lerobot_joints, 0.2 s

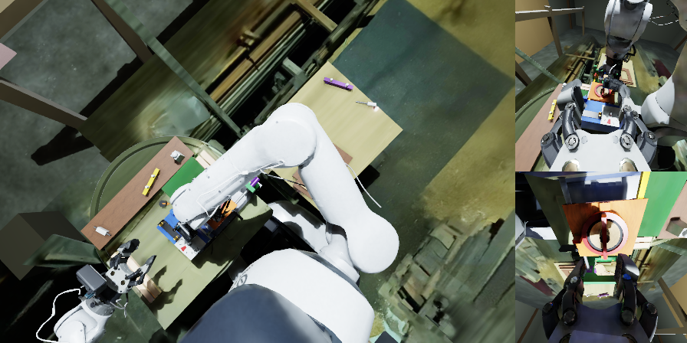R joints -148 79 143 -103 14 -8 58, 331 -35 233, -2 -1 -100, 100 -3 -2, 52. L joints -1 -11 17 -105 24 -53 22, 363 165 400, 12 -99 -10, -97 -14 18, 60. Camera 231 -151 1132, 7 -8 -99, -73 -68 0
{"right_j1.pos": -148.3, "right_j2.pos": 79.3, "right_j3.pos": 142.9, "right_j4.pos": -102.8, "right_j5.pos": 14.4, "right_j6.pos": -7.5, "right_j7.pos": 58.4, "right_grip.pos": 44, "left_j1.pos": -1.3, "left_j2.pos": -11.4, "left_j3.pos": 17.0, "left_j4.pos": -104.8, "left_j5.pos": 24.4, "left_j6.pos": -53.2, "left_j7.pos": 22.3, "left_grip.pos": 50}

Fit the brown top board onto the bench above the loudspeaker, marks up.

{"right_j1.pos": -144.7, "right_j2.pos": 73.3, "right_j3.pos": 141.2, "right_j4.pos": -110.9, "right_j5.pos": 11.9, "right_j6.pos": -6.7, "right_j7.pos": 57.5, "right_grip.pos": 57, "left_j1.pos": -3.9, "left_j2.pos": -14.4, "left_j3.pos": 17.3, "left_j4.pos": -106.2, "left_j5.pos": 16.6, "left_j6.pos": -56.0, "left_j7.pos": 15.4, "left_grip.pos": 50}
